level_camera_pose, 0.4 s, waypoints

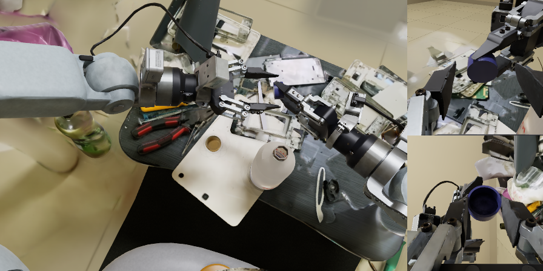R 141 731 325, -72 13 68, 12 99 -6, 31. L 129 726 320, 98 18 3, 4 -4 -100, 60. Camera 1235, 0 95 31, 100 0 0
R535683331428513568512599494031 L532682330598518503504496400060

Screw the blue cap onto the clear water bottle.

R535683331428513568512599494012 L532682331598518504505496400060
